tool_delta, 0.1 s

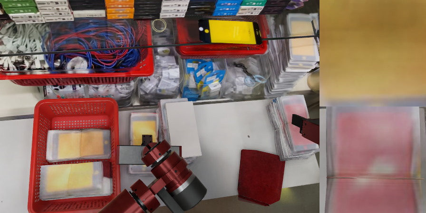R 504 653 196, -6 85 51, 99 0 12, 78. L 53 754 98, 0 99 10, 100 0 1, 78. Camera 781, 12 94 31, 99 -12 0

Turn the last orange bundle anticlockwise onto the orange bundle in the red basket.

R500500500 L500501501500500500498
